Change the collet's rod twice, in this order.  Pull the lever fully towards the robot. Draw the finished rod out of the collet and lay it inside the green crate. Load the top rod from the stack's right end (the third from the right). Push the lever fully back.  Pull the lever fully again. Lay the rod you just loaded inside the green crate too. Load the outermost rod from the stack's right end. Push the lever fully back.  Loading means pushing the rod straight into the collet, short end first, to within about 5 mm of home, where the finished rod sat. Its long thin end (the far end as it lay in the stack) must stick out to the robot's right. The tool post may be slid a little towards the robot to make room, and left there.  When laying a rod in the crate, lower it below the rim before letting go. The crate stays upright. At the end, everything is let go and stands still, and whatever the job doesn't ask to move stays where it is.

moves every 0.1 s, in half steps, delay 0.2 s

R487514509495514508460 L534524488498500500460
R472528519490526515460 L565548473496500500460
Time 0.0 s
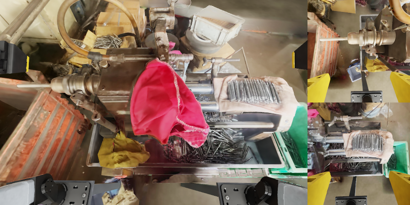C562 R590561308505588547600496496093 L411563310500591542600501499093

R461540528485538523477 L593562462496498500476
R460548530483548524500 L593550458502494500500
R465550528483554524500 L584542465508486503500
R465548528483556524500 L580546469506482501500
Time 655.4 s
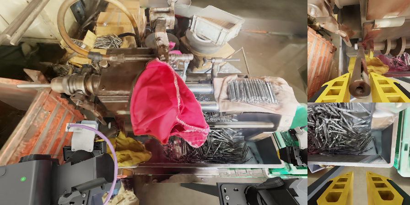C562 R627657274488595527599512504017 L452615279498575566600507496026

R471540545535444490500
R469540543535446490500
R467540541535448490500
R465538540535450490500
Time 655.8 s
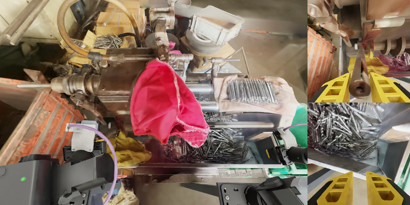C562 R623665277482594531596509527017 L452615279498575566600507496026

R466534538535452490500
R466532538535454490500
R456538533535456494500
R447542528534458498500
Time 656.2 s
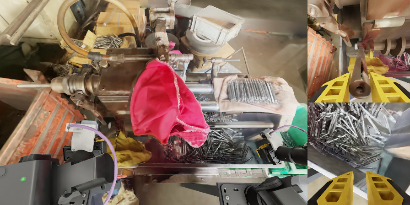C562 R619673280477591534588504548017 L452615279498575566600507496026

R447540528534462498500
R454530531537464494500
R462522536539466492500
R466520538539470492500
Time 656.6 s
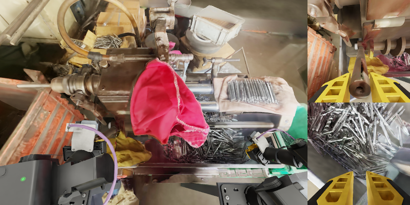C562 R611684282470588536576499565017 L452615279498575566600507496026

R464518538537474494500
R465516540537476496500
R467512543536480498500
R469512543536484500500
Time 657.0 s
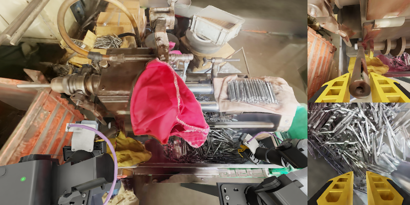C562 R607690285468586540567490574017 L452615279498575566600507496026

R469508545536490502500
R473506547536492504500
R474502551536498506500
R474500551535502510500
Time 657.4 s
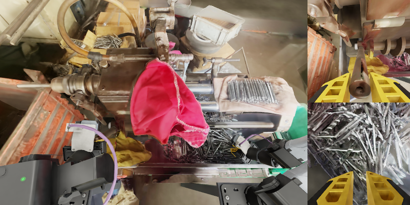C562 R601696287464582545562485577017 L452615279498575566600507496026

R474498549532506516500
R471494545530510519500
R469492543526512523500
R465490540523514525500
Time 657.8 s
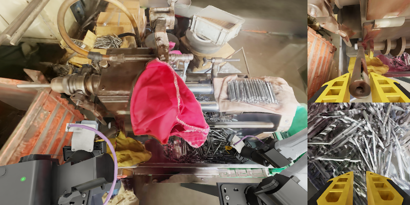C562 R597701291462577552564481575017 L452615279498575566600507496026

R467488541521518528500
R468486539521520530500
R470482539521520532500
R471480541521520532500
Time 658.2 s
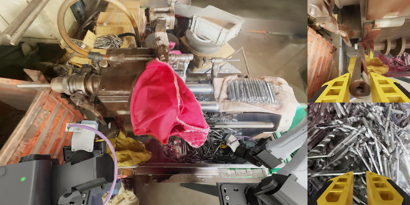C562 R592704294459571557571486569017 L452615279498575566600507496026

R475478544521518532500
R479476544521518532500
R485478547519518530500
R489482545517516526500
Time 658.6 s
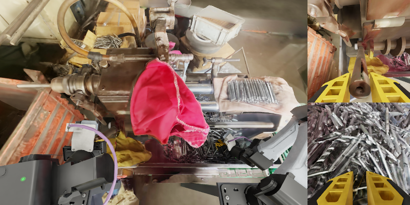C562 R587705297455564563579496561017 L452615279498575566600507496026

R502482555518516520500
R513484562516514516500
R526484573517514510500
R533484580520514504500
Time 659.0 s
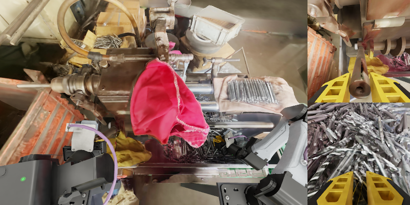C562 R585705303454555569584503554017 L452615279498575566600507496026

R526480557516510502500
R513478532512506501500
R508480519510502499500
R506480517512500497500
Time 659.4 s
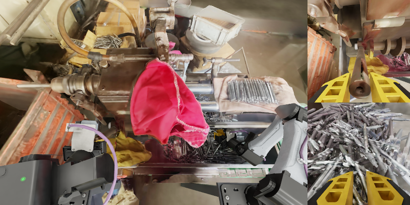C562 R589706311456552573587504549017 L452615279498575566600507496026

R507482513513500495500
R505482511511498495500
R503482508511498495500
R503482508510498497500
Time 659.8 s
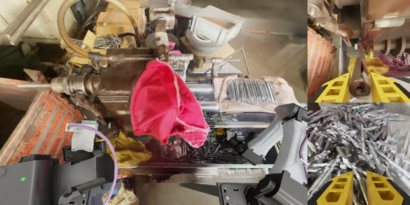C562 R589706312457551574588503548017 L452615279498575566600507496026

R503482508510498497500
R503482508510498497500
R503482508511498495500
R503482508511498495500
R501482508510498497500
R501484506508498497500
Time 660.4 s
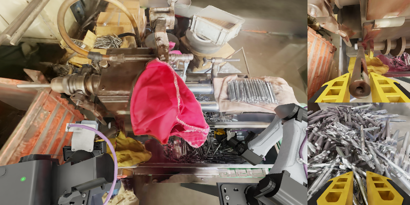C562 R589706313458551575588502548017 L452615279498575566600507496026

R500484504508498499500
R500484504508496499500
R500484504508496499500
R500484504508498499500
R500484504508498499500
R500484504508496499500
R500484504508496499500
R500484504508496499500
R500484504508498499500
R496484514510496499500
R495484524512494497500
R493484523512494497500
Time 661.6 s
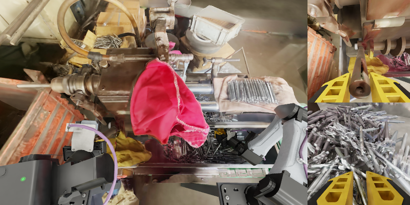C562 R590705313458551575588502548017 L452615279498575566600507496026

R493482525512494497500
R494482521512496499500
R495482524512496497500
R498484520512496497500
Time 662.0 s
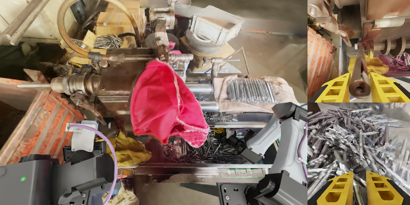C562 R589705316457549576587499550017 L452615279498575566600507496026

R494486517510496499500
R492488517508496501500
R490490515508494503500
R488490515508494503500
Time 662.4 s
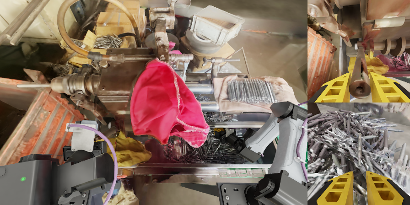C562 R588704318456547576586498551017 L452615279498575566600507496026

R491490509506496503500
R492490503506496503500
R494488503506496501500
R496488504506498501500
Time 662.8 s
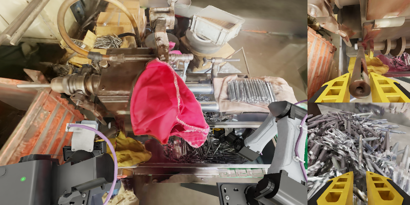C562 R588704319455547576586498552017 L452615279498575566600507496026

R496488504506498501500
R497488506506498501500
R497488506508496499500
R497488506508496499500
R497490506508496499500
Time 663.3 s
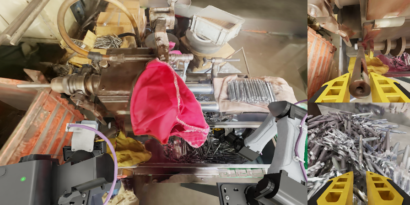C562 R587704319455547576586499552017 L452615279498575566600507496026

R497488506508496499500
R496490504506496499500
R496488504506496501500
R498488504506496499500
R495490511508496499500
R492492515510496501500
R492492515510496501500
R492492515510496501500
R492490515510496501500
R492490515510496499500
R490492515510494499500
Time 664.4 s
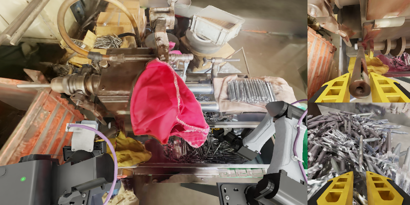C562 R586705321454546576585499552017 L452615279498575566600507496026

R492490513510496499500
R495490511510496501500
R495488508508498501500
R495488506508498501500
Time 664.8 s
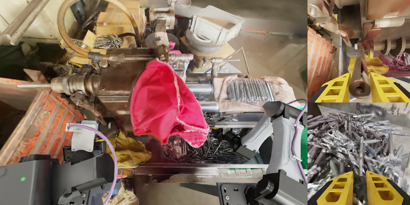C562 R586706322453545576585498553017 L452615279498575566600507496026

R495488506508496501500
R495488506508496499500
R495488506508496499500
R496488504506496499500
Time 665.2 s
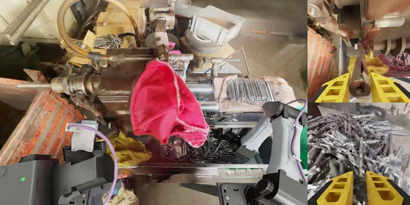C562 R586706322453545576585498553017 L452615279498575566600507496026

R496488504506496499500
R496488504506496499500
R497488506508496499500
R497488506508496499500
R497488506508496499500
R496488504506496499500
R496488504506496499500
R498488504506496501500
R499488506506498501500
R499488506506498501500
R497488506506496499494
R497490506506496501494
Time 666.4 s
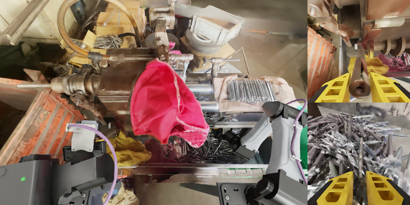C562 R586706323454544577585497553017 L452615279498575566600507496026

R497490506506498501493
R498490504506498501494
R496490504506496501495
R498492504
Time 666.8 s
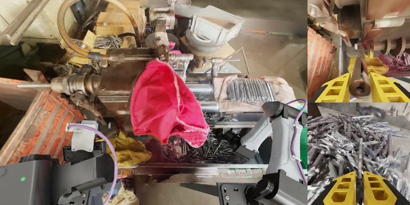C562 R586705323454544577585497553005 L452615279498575566600507496026

R498492502
R496492500
R496492500504498502504
R496492500
R496492502
R496492502
R496492502
R496492502
R496492502
R496492502
R496492502
R496492502
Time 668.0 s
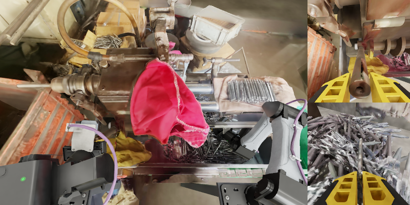C562 R586705323454544577585497553004 L452615279498575566600507496026

R496494500
R496496500
R498496500
R498496500
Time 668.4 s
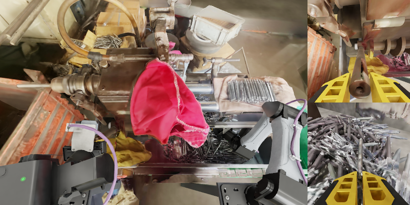C562 R586705323454543578585496553004 L452615279498575566600507496026

R496496500
R498496500
R498496500
R498496500
R498496500
R498496500
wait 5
